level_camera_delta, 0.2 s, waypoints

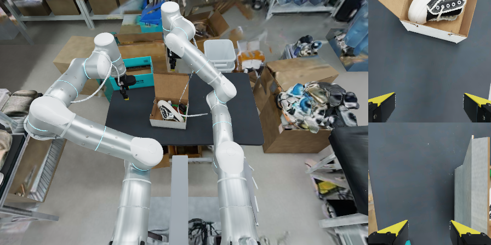R -97 953 1059, -1 100 0, -13 0 -99, 50. L -409 996 857, 0 100 0, 12 0 -99, 85. Camera 1266, -2 85 53, 100 2 0

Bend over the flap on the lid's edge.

R505511500501500498499 L500500500500500500501
